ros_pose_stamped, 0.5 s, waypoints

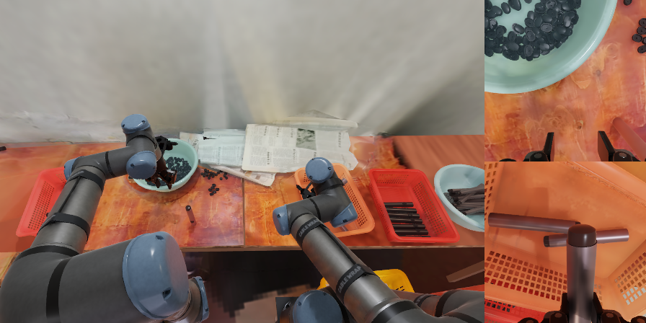R 414 -413 163, 30 -45 -84, 83 56 0, 23. L 442 243 183, -2 -3 -100, -17 -99 3, 44. Camera -92 -52 964, 64 -1 -77, -2 -100 0
right_pose: {position: {x: 0.4139, y: -0.4135, z: 0.1631}, orientation: {x: 0.451, y: 0.846, z: -0.134, w: 0.249}}
right_gripper: {position: 0.0227}
left_pose: {position: {x: 0.4418, y: 0.2425, z: 0.1833}, orientation: {x: 0.996, y: -0.084, z: -0.010, w: 0.015}}
left_gripper: {position: 0.0440}

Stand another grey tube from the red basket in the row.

right_pose: {position: {x: 0.4140, y: -0.4133, z: 0.1631}, orientation: {x: 0.451, y: 0.846, z: -0.134, w: 0.249}}
right_gripper: {position: 0.0001}
left_pose: {position: {x: 0.5009, y: 0.4439, z: 0.1788}, orientation: {x: 0.941, y: -0.335, z: 0.001, w: 0.046}}
left_gripper: {position: 0.0434}
